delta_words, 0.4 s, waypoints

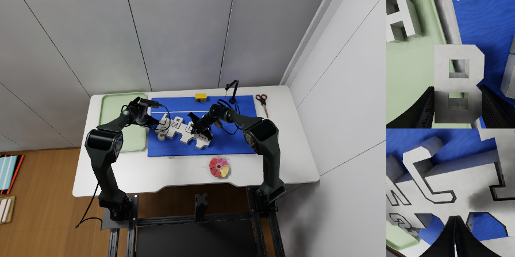R 0 982 509, -50 87 3, 63 38 -68, 0. L -250 970 558, -8 96 28, 98 13 -17, 40. Camera 1057, 0 88 47, 100 0 0

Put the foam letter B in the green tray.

R left 7 away 1 tipaway 20 ccw 15 tipright 2 L left 104 up 9 away 52 tipaway 1 ccw 7 tipright 4 close 22
